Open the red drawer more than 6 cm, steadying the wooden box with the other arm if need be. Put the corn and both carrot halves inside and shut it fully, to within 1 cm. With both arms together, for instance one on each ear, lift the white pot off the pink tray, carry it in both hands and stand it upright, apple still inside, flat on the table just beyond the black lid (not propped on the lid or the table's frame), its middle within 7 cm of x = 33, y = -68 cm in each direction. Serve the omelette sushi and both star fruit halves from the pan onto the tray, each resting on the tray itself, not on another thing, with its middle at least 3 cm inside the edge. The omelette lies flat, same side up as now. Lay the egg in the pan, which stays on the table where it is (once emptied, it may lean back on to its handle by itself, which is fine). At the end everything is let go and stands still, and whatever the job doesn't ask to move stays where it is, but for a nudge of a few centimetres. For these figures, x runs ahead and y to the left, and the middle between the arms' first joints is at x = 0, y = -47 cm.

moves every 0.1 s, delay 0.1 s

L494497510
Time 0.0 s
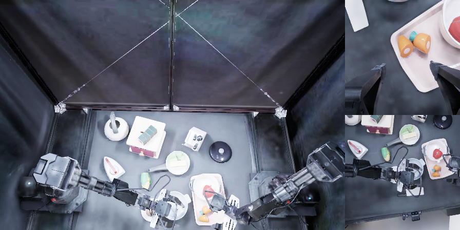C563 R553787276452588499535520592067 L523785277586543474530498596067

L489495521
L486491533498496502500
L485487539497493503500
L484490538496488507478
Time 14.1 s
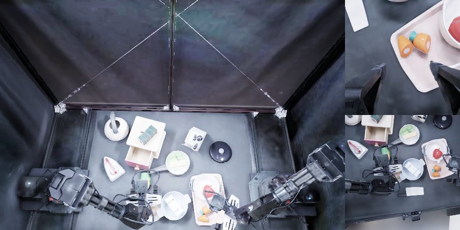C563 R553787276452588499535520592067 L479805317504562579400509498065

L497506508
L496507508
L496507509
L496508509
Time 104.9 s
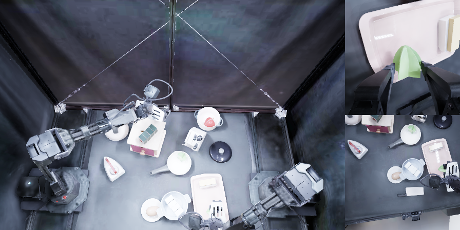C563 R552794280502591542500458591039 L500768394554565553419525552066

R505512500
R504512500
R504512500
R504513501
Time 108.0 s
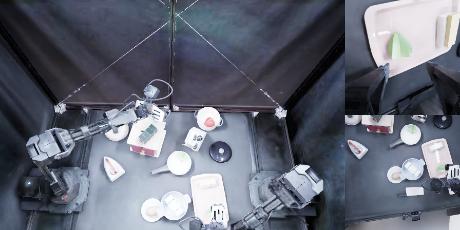C563 R552789279505589545492455589056 L500768394554565553419525552066

R480488525500496499500
R478490528500493498500
R481491523500496500500
R481493526500496500500
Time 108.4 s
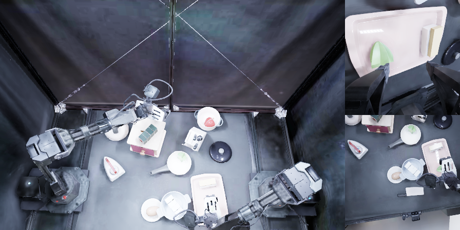C563 R547787288506588547485454588056 L500768394554565553418525552066

R478493529501493499500
R481493524501495499500
R481495527501496499500
R480497530501494498500
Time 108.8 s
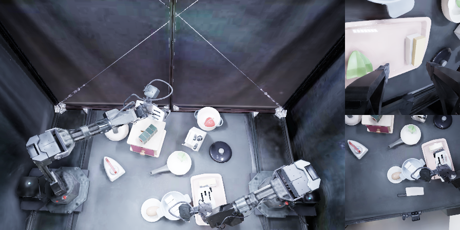C563 R543786296505587549477454585056 L500768394554565553418525552066

R482497525501495499500
R481497528501495499500
R479498531502493498500
R482497525501496499500
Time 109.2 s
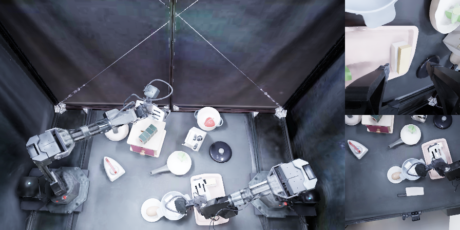C563 R538787306505586551467453582056 L500768394554565553419525552066

R482498528501496499500
R480498531502493498500
R483498526501495499500
R482497529501495499500
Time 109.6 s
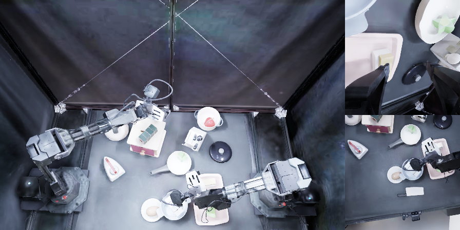C563 R534788315505585553461453579056 L500768394554565553419525552066

R480498533502494498500
R484498526502496499500
R485499526501496499500
R483499525501495499500
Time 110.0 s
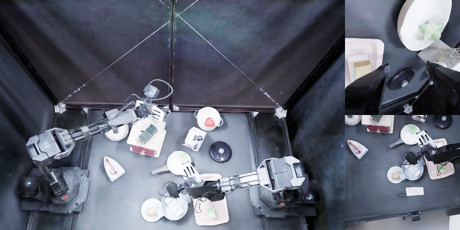C563 R530788324505584555453454575056 L500768394554565553419525552066

R483499525501495499500
R487497520
R488497516501498501500
R489498515501498501500
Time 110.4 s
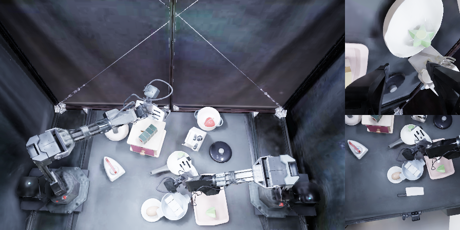C563 R527790330505583556449454573056 L500768394554565553419525552066

R490498515
R490497514500499501500
R491497512
R492497511500499501500
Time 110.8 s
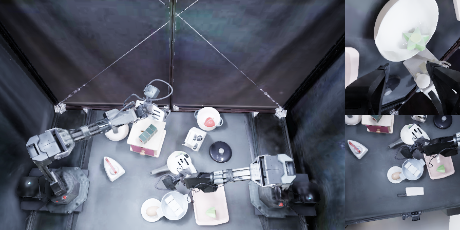C563 R526791333504583556447454571056 L500768394554565553419525552066

R492497510
R492497510501499501500
R492496510
R493495508
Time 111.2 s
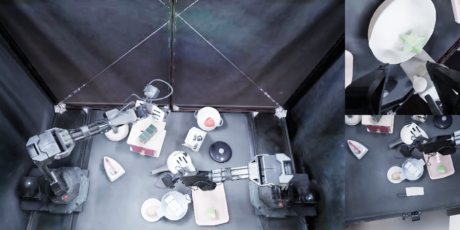C563 R525791335504582557445454570056 L500768394554565553418525552066

R494495506
R494495505
R495495504
R495495504
R495495504
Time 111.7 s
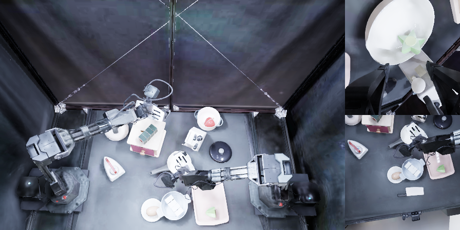C563 R524791336504582557445454570056 L500768394554565553418525552066

R496495503
R498497502
R498498501
R499498500
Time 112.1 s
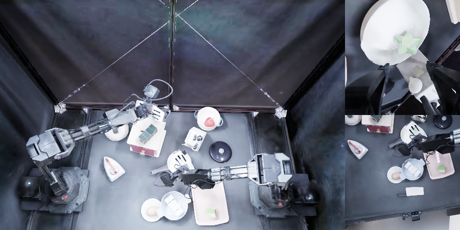C563 R523790337503582557446453570056 L500768394554565553418525552066

hold
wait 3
R498506502
R496513506
R496517508
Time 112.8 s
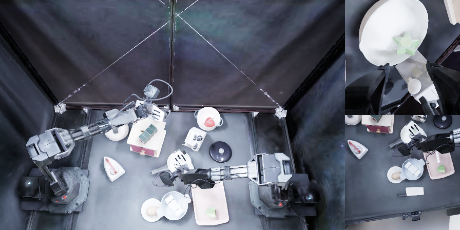C563 R523791337502582557446453570056 L500768394554565553419525552066

R496517508
R497512505
R497511504
R498511505
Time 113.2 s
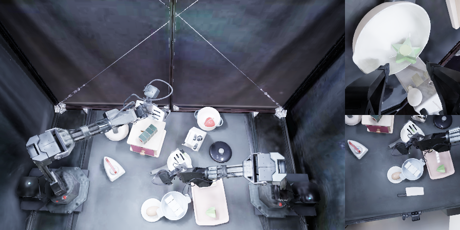C563 R521795340502582557446453570056 L500768394554565553419525552066

R498512504
R499508503
R499508503
R499508503
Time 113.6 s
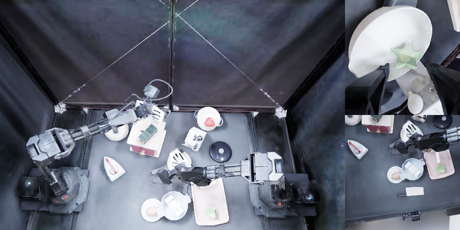C563 R521797341502582557446453570056 L500768394554565553418525552066

R499509504
R499510503
R499509503
R499505501
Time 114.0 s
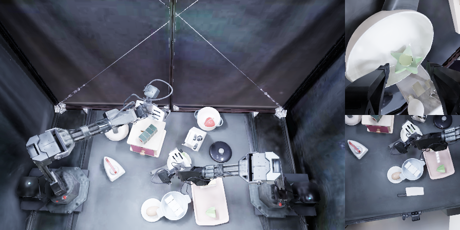C563 R520800342502582557446453570056 L500768394554565553418525552066

R501504501
R500503500
R500503500
R501503500
R500502501
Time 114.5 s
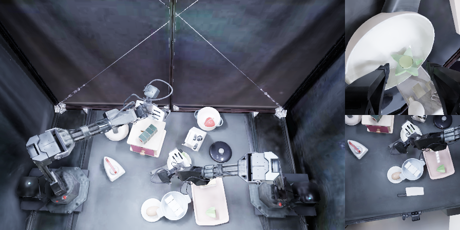C563 R520800342503582557446453570056 L500768394554565553418525552066

R500501500500500500460
R500501500500500500460
R501501500500500500460
R501501499500500499460
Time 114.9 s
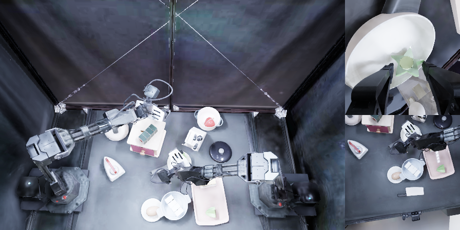C563 R520800342503582557446453570043 L500768394554565553418525552066

R501500500500500499460
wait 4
R501490498
R503479496
R505468490500499501490
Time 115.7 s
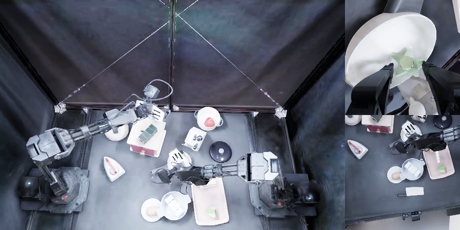C563 R521799342505582557445455570043 L500768394554565553418525552066

R506460485500498502490
R511468474499493501490
R518479465498490499490
R515490474498492499490
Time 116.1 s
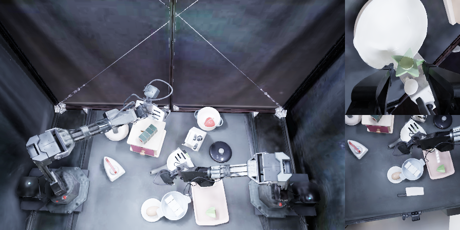C563 R525789336502583556442455568043 L500768394554565553418525552066

R516493473498492499490
R520495470498491498490
R515496476499492499490
R516498473499492499490
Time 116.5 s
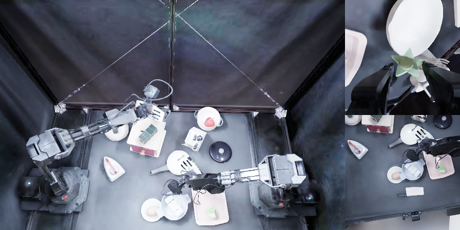C563 R530787327498584554435458563043 L500768394554565553418525552066

R520500469498491498490
R515499475499492499490
R517500473499491498490
R521502470498491498490
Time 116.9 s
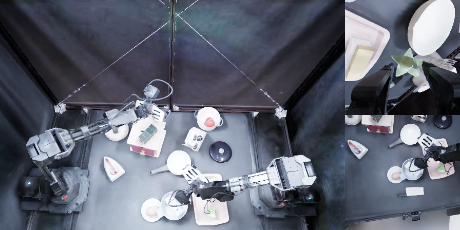C563 R535786319495585553430459558043 L500768394554565553418525552066

R517502476498493498490
R518504474498492498490
R521505472499491498490
R516504476499492498490
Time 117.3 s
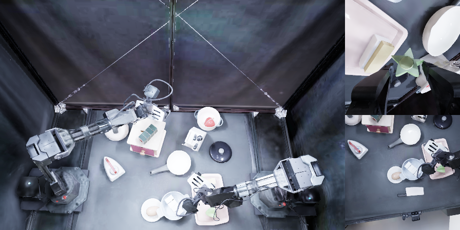C563 R541787310492586550424462552043 L500768394554565553418525552066

R518507474499491498490
R522510473498491498490
R517509478498493498490
R515511481499494499490
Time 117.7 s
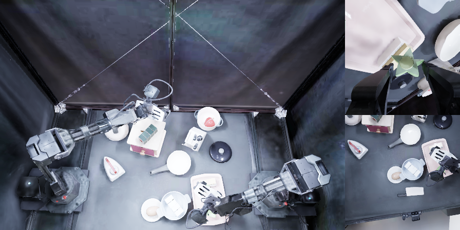C563 R547789301488587547418464545043 L500768394554565553418525552066

R515515484499496499490
R514515484500496498490
R510515490500497498490
R508517496
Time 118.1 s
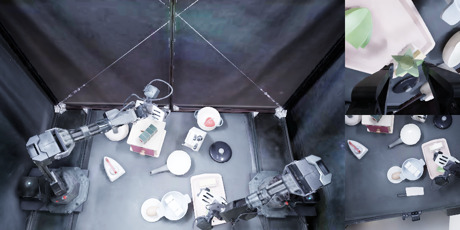C563 R550792297487588546417465543043 L500768394554565553418525552066

R506518499
R506514500
R505512500
R505511500
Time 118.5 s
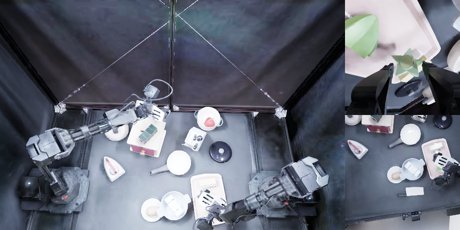C563 R550796297487588546417465543043 L500768394554565553418525552066

R505512499
R506512500
R505512500
R506511500
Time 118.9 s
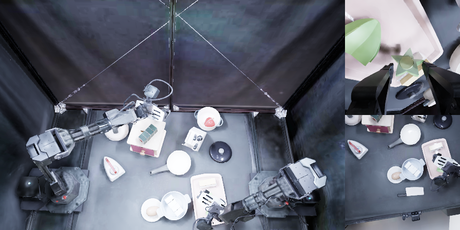C563 R550798297487588546417465543043 L500768394554565553418525552066

R506509501
R506506500
R506505500
R506505500
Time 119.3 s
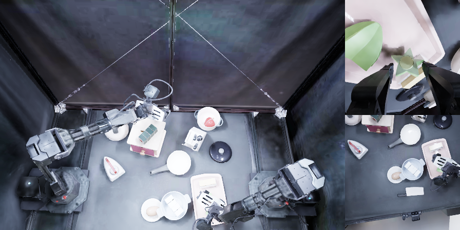C563 R550799297487588546417465543043 L500768394554565553418525552066

R506505500
R504503500
R503502500501500500516
R502501500501500500516
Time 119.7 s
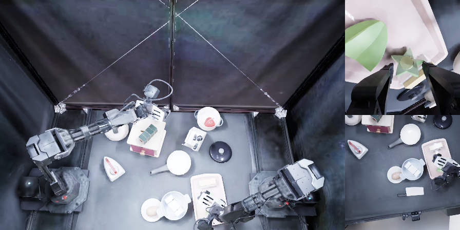C563 R551800297488588546416466542044 L500768394554565553418525552066

R500500500500500500513
hold
hold
hold
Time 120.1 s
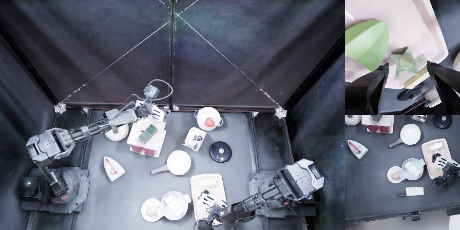C563 R551800296487588546416466542057 L500768394554565553418525552066

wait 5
R504490498
R508480495
R507468492
R504463488
R486467486495504501500
